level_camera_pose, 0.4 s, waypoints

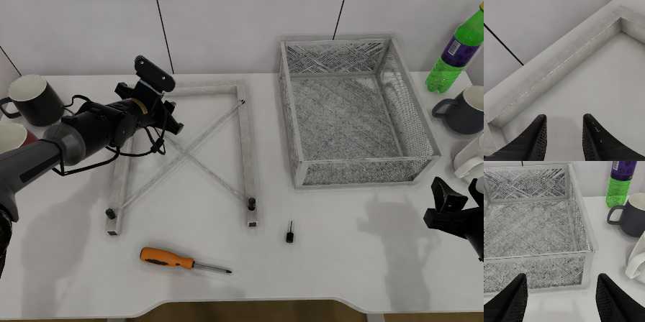R 323 448 239, 5 40 92, 100 1 -6, 48. L -163 540 491, 21 62 76, 81 32 -48, 25. Camera 643, 0 84 54, 100 0 0
R581612310505540592600501494048 L459635373521562576581532452025

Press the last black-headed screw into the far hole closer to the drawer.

R581612310505540592600501494049 L491634354528574561508562422026
